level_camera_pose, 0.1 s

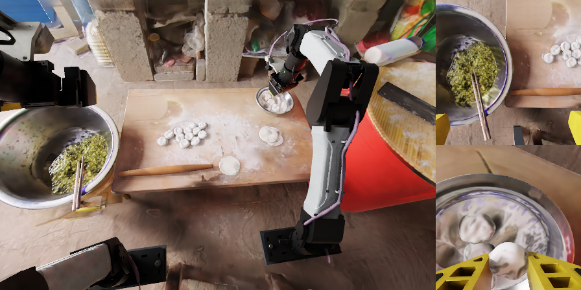R 272 540 561, 0 99 14, 88 -6 47, 26. L -268 287 249, -5 90 44, 99 -1 14, 94. Camera 601, 6 86 50, 100 -7 0
R568635390500599514588494547026 L433572312495590544599499514094

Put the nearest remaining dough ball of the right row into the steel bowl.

R568639390499599512588495547025
